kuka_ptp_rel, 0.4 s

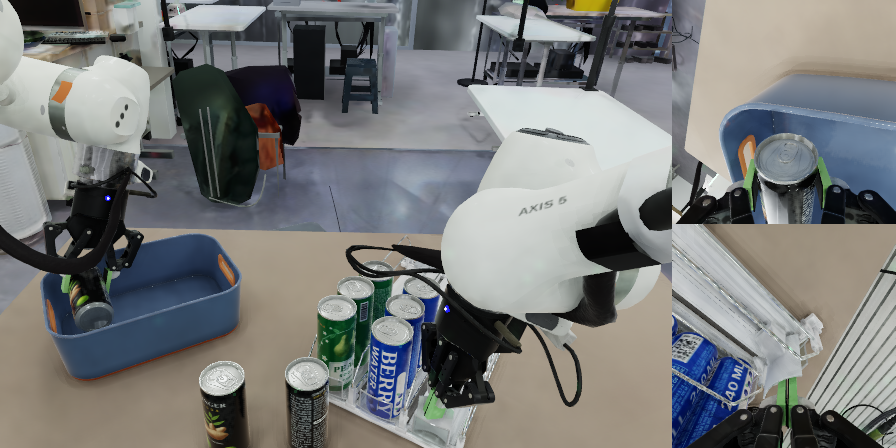R joints 17 -26 25 -156 31 133 92, 272 -123 73, -6 20 -98, -96 -29 0, 0. L joints -30 14 25 -110 3 99 -37, 488 384 81, -39 19 -90, 47 -80 -38, 53. Camera -153 9 562, 87 -1 -49, 0 -100 3

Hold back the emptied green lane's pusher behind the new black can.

R: PTP_REL {A1 -0.28, A2 0.33, A3 -0.22, A4 0.20, A5 -0.25, A6 0.05, A7 -0.30}
R: GRIP(0.0)
L: PTP_REL {A1 -0.22, A2 -1.54, A3 0.18, A4 1.95, A5 0.59, A6 -3.38, A7 -0.01}
L: GRIP(24.6)
